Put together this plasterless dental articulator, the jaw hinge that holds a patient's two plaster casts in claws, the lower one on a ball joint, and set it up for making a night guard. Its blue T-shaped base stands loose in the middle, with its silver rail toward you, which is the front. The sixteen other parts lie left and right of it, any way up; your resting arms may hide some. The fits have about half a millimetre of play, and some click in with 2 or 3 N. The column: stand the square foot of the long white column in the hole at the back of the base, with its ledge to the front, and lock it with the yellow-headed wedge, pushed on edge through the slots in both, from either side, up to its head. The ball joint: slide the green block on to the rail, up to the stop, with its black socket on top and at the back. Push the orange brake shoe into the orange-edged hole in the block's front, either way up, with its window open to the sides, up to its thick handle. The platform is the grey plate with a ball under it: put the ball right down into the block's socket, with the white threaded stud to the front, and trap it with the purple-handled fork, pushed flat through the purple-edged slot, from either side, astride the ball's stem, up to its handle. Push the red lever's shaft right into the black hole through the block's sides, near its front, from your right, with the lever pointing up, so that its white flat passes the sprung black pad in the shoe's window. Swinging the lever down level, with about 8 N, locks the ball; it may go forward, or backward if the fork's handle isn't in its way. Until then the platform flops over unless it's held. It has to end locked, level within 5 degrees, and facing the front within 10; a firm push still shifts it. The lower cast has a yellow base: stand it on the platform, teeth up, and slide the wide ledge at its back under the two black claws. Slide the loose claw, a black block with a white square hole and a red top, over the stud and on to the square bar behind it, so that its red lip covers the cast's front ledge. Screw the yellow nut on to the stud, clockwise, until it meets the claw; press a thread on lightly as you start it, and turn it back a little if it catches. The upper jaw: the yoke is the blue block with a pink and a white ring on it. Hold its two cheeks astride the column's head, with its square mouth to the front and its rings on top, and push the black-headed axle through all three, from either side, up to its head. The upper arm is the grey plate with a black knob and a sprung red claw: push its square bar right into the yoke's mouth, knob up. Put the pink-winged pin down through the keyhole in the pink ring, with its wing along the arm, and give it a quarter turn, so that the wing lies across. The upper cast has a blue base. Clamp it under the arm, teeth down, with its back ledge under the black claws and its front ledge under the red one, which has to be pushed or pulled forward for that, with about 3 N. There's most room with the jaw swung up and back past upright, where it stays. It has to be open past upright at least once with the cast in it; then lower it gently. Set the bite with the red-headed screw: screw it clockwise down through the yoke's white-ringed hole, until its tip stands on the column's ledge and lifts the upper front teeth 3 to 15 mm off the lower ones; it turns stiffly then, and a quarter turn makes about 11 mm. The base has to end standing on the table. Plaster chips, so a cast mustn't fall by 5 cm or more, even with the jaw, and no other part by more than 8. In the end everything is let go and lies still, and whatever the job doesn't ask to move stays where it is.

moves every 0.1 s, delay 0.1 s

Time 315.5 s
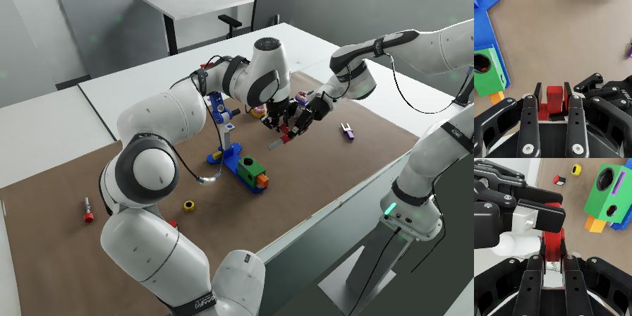C545 R547661439429538440512590542017e670576411 L541659449525595520586469541033e452601340

R498501502 L497486496
R499502501 L493472494
R499502501 L488461492
L489467495
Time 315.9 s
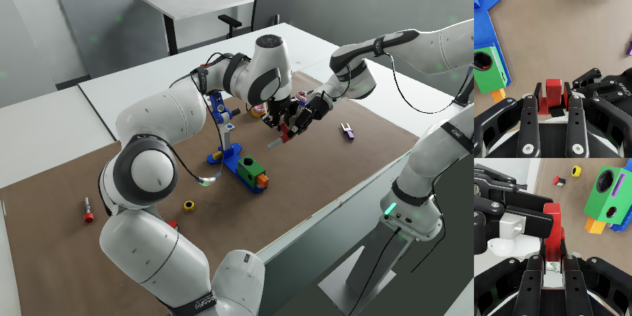C545 R546661440429538440512590543017e670576411 L541655447524595521586470540033e452600339

R503493504503499503490 L492478497
R508484509506497506490 L496490500
R511484513511495511490 L498497500
R515487515515492516490 L499498500
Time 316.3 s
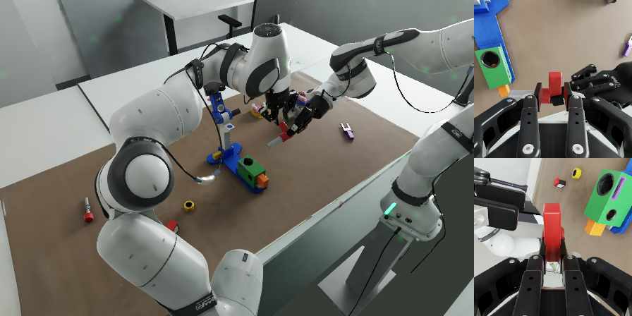C545 R546659441429538441510589545017e670576411 L539648446523595522586470541033e452600337

R518496514517491518490 L499498500
R518505513518490519490 L498498502
R517515511518490519490 L497498502
R516523510518490519490 L498499502
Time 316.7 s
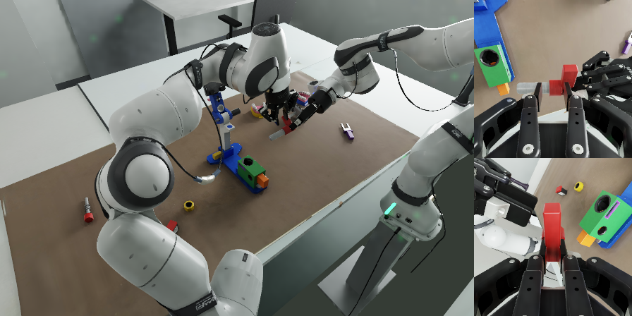C545 R549658447426536443492580560017e671576411 L539648446525595520586469540033e452600337

R514532510518490519490
R511536511517490519490
R507539510517490519490
R503540510516491519490
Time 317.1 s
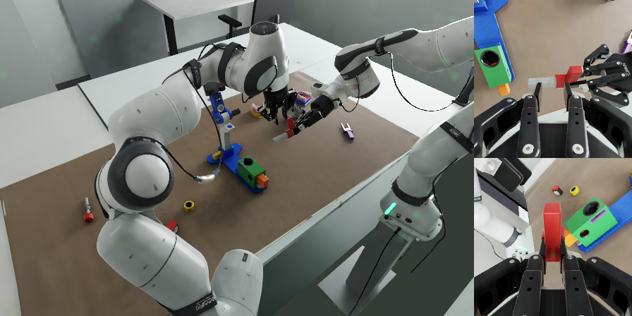C545 R552666450425535443474563573017e669575415 L538648446525595520586469541033e452600337

R499541508516492520490
R496540507515492521490
R493541505516493521490
R491540504516493521490
